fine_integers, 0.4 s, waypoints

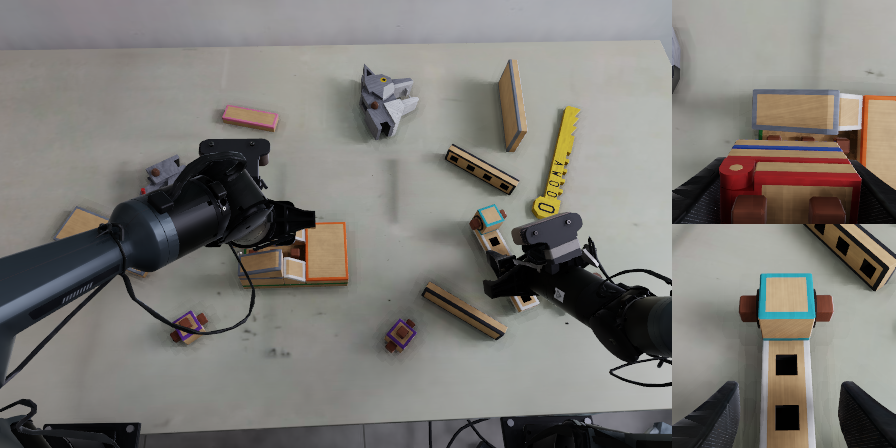R 278 -282 54, 67 23 -71, 32 -95 0, 52. L 285 92 127, 31 3 -95, 3 -100 -3, 63. Camera 4 0 717, 44 -3 -90, -2 -100 2
27777,-28185,5374,-27544,-4502,-11357,5242,28543,9168,12651,-30724,-399,-4938,6292

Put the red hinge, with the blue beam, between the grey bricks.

27780,-28185,5378,-27538,-4495,-11379,5391,28771,8853,11895,-30811,-410,-4944,2228
